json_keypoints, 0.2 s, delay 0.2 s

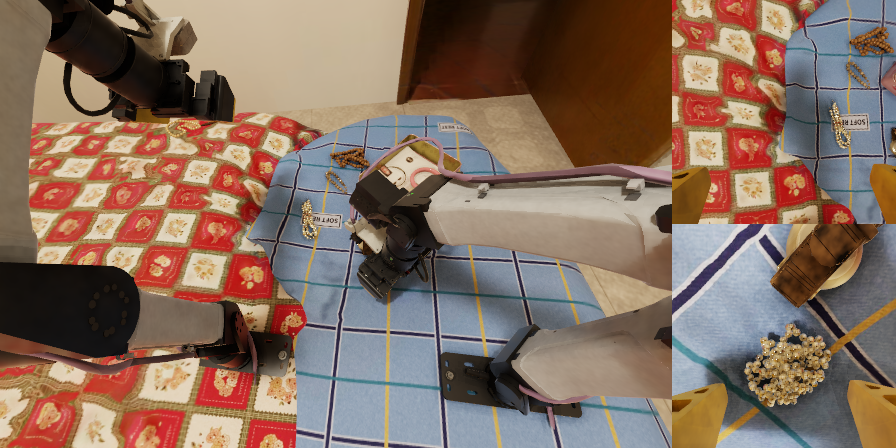R 169 -39 37, 8 11 -99, 77 -64 -1, 73. L 274 271 306, 46 -2 -89, 1 -100 3, 94. Camera -57 -5 562, 52 13 -84, 12 -99 -8
{"right": {"points": [159.4, -52.4, 156.1, 133.6, -9.6, 37.6, 204.9, -68.6, 36.9]}, "left": {"points": [218.5, 273.6, 412.9, 274.3, 214.2, 307.9, 273.2, 328.6, 304.9]}}

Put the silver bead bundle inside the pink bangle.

{"right": {"points": [160.7, -51.7, 133.7, 136.5, -6.7, 15.4, 208.2, -66.9, 14.9]}, "left": {"points": [218.5, 273.6, 412.9, 274.3, 214.2, 307.9, 273.2, 328.6, 305.0]}}
